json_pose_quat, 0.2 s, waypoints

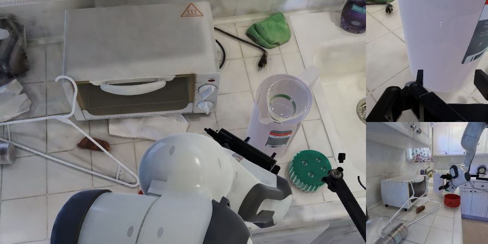R 561 -312 47, 65 -57 -51, -66 -75 0, 70. Camera 129 -67 1076, 46 -6 -89, -12 -99 0
{"arm": {"position": [0.561, -0.312, 0.047], "rotation": [0.176, 0.811, -0.308, 0.465], "gripper": 0.070}}

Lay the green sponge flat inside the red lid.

{"arm": {"position": [0.551, -0.311, 0.052], "rotation": [0.180, 0.812, -0.308, 0.461], "gripper": 0.087}}
